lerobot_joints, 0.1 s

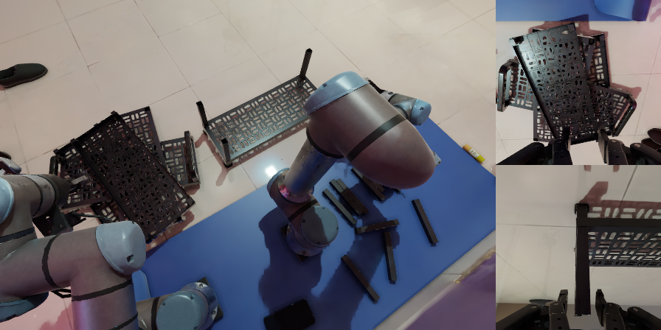R joints 2 -82 127 -135 -30 -88, 379 -654 198, 87 2 -50, -2 100 1, 36. L joints 71 -126 112 -102 -80 -15, 377 290 421, 45 2 -89, 1 100 3, 36. Camera -2 24 1003, 34 -20 -92, -51 -86 0
{"right_j1.pos": 1.7, "right_j2.pos": -82.4, "right_j3.pos": 126.7, "right_j4.pos": -134.9, "right_j5.pos": -30.4, "right_j6.pos": -87.9, "right_grip.pos": 42, "left_j1.pos": 71.1, "left_j2.pos": -125.5, "left_j3.pos": 112.4, "left_j4.pos": -102.0, "left_j5.pos": -80.4, "left_j6.pos": -14.8, "left_grip.pos": 41}

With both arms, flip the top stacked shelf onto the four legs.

{"right_j1.pos": 1.7, "right_j2.pos": -82.4, "right_j3.pos": 126.9, "right_j4.pos": -135.1, "right_j5.pos": -30.4, "right_j6.pos": -87.7, "right_grip.pos": 42, "left_j1.pos": 71.1, "left_j2.pos": -125.1, "left_j3.pos": 112.2, "left_j4.pos": -102.0, "left_j5.pos": -80.4, "left_j6.pos": -13.7, "left_grip.pos": 42}
